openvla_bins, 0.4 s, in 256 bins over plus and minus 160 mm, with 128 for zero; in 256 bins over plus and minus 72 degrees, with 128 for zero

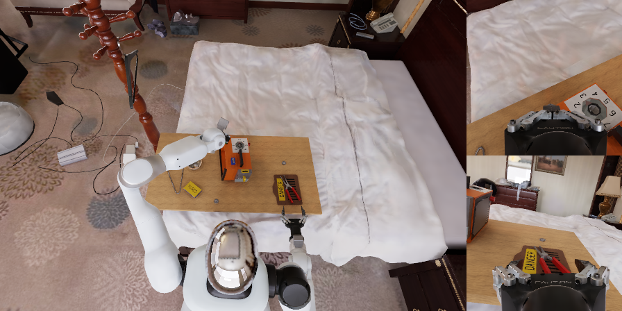R 312 269 1274, 6 -70 71, 99 -5 -14, 90. L -46 -113 1324, 13 -14 98, 90 43 -6, 0. Camera 1411, 2 -54 -84

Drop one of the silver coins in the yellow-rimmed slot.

139 65 183 105 114 103 151 129 128 127 128 128 128 0
